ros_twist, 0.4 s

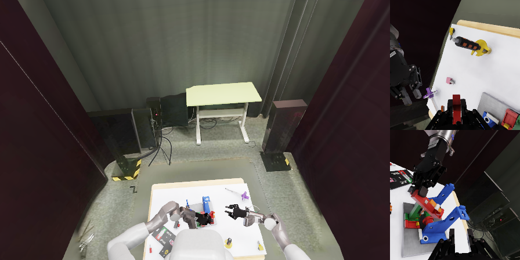R 363 -201 226, 40 89 -20, 79 -23 57, 20. L 305 -91 201, -10 -79 -61, -35 60 -72, 13. Camera -55 -9 1386, 71 -2 -71, -6 -100 -3

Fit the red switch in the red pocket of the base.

right_twist: {linear: {x: 0.000, y: 0.000, z: 0.000}, angular: {x: 0.00, y: 0.01, z: -0.01}}
right_gripper: {position: 0.020}
left_twist: {linear: {x: 0.093, y: -0.055, z: 0.068}, angular: {x: -0.37, y: 0.75, z: 0.76}}
left_gripper: {position: 0.000}
